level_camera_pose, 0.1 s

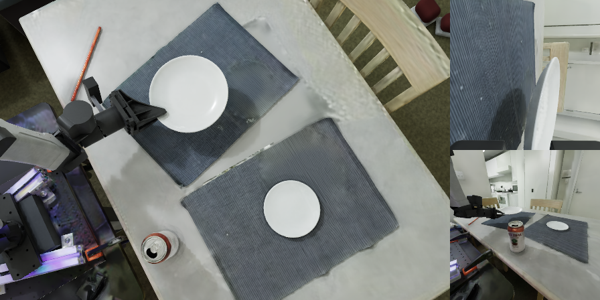R -165 765 245, 78 28 56, 24 -96 15, 7. Camera 836, -1 98 20, 100 1 0
R459691311578528556524404515007

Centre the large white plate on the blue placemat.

R463693318566529569520404521000
